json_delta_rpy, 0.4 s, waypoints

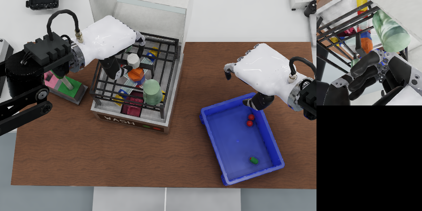R 390 -134 259, -14 47 -87, 80 57 18, 51, tips -57 105 188, -62 177 204, -63 120 151, -83 124 141, -103 129 132. L 448 80 260, -22 -50 -84, 82 -56 12, 23, tips 36 115 188, 39 176 198, 43 127 147, 64 131 139, 85 135 132. Camera 159 4 976, 26 3 -96, 2 -100 -3

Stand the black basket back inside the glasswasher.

{"right": {"position": {"x": 0.1, "y": 0.1, "z": 0.2}, "rotation": {"roll": 0.0, "pitch": 0.0, "yaw": 0.1}, "grip": 0.53, "thumb": {"thumb_x": 0.0, "thumb_y": 0.6, "thumb_z": -0.2}, "index": {"index_x": 0.1, "index_y": 0.6, "index_z": -0.1}}, "left": {"position": {"x": -0.1, "y": 0.3, "z": -7.4}, "rotation": {"roll": 0.2, "pitch": 0.2, "yaw": 0.1}, "grip": 0.00, "thumb": {"thumb_x": 0.0, "thumb_y": -0.1, "thumb_z": 0.0}, "index": {"index_x": 0.0, "index_y": -0.6, "index_z": -0.1}, "middle": {"middle_x": 0.0, "middle_y": 0.0, "middle_z": -0.1}}}
